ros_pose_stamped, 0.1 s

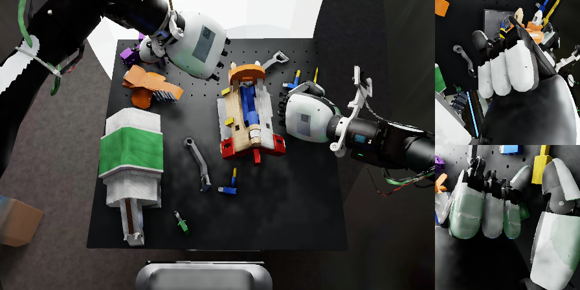R 541 -180 11, 46 -9 -88, -21 -98 -1, 13, tips 41 90 66, 43 55 74, 23 76 1, 39 72 -12, 53 71 -25. L 539 104 154, -9 42 -90, -6 -91 -42, 64, tips 31 -118 78, 35 -31 87, 15 -76 10, 30 -76 -4, 44 -76 -15. Camera 144 0 700, 39 3 -92, 2 -100 -3
right_pose: {position: {x: 0.5407, y: -0.1804, z: 0.0109}, orientation: {x: 0.965, y: -0.104, z: 0.241, w: 0.022}}
right_gripper: {position: 0.0126}
right_thumb: {thumb_x: 0.0405, thumb_y: 0.0898, thumb_z: 0.0663}
right_index: {index_x: 0.0431, index_y: 0.0550, index_z: 0.0739}
right_middle: {middle_x: 0.0231, middle_y: 0.0758, middle_z: 0.0005}
right_ring: {ring_x: 0.0388, ring_y: 0.0723, ring_z: -0.0118}
right_little: {little_x: 0.0532, little_y: 0.0711, little_z: -0.0249}
left_pose: {position: {x: 0.5395, y: 0.1040, z: 0.1541}, orientation: {x: -0.975, y: 0.019, z: 0.052, w: 0.214}}
left_gripper: {position: 0.0642}
left_thumb: {thumb_x: 0.0306, thumb_y: -0.1177, thumb_z: 0.0782}
left_index: {index_x: 0.0349, index_y: -0.0306, index_z: 0.0875}
left_middle: {middle_x: 0.0148, middle_y: -0.0764, middle_z: 0.0099}
left_ring: {ring_x: 0.0305, ring_y: -0.0763, ring_z: -0.0038}
left_little: {little_x: 0.0439, little_y: -0.0764, little_z: -0.0148}

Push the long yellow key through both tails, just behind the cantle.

right_pose: {position: {x: 0.5420, y: -0.1816, z: 0.0318}, orientation: {x: 0.964, y: -0.102, z: 0.245, w: 0.020}}
right_gripper: {position: 0.0000}
right_thumb: {thumb_x: 0.0405, thumb_y: 0.0900, thumb_z: 0.0663}
right_index: {index_x: 0.0431, index_y: 0.0549, index_z: 0.0739}
left_pose: {position: {x: 0.5394, y: 0.1041, z: 0.1541}, orientation: {x: -0.975, y: 0.019, z: 0.051, w: 0.215}}
left_gripper: {position: 0.0701}
left_thumb: {thumb_x: 0.0307, thumb_y: -0.1173, thumb_z: 0.0782}
left_index: {index_x: 0.0349, index_y: -0.0311, index_z: 0.0874}
